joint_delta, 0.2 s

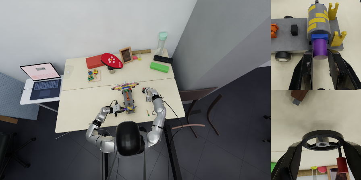R joints -86 -42 96 52 -62 -41 5, 418 -158 42, 46 10 -88, -10 99 6, 57. L joints -32 54 -31 -8 -27 19 -58, 253 60 55, 10 -83 -55, -99 -12 -1, 19. Camera 45 -41 994, 38 -2 -93, -9 -100 -2

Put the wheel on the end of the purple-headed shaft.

R519452439426632490621459 L500500500500500500500481
